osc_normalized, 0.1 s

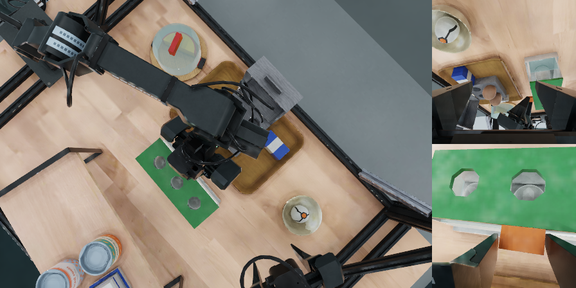R -68 11 88, 54 18 -82, 9 -98 -16, 38. L -66 260 164, -16 -47 -87, 95 -31 0, 79. Camera -113 39 732, -4 -5 -100, -73 69 0

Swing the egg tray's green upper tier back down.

[0.000, 0.000, -0.004, 0.001, 0.012, -0.001, -0.32, 0.000, 0.000, 0.000, 0.000, 0.000, 0.000, -0.99]
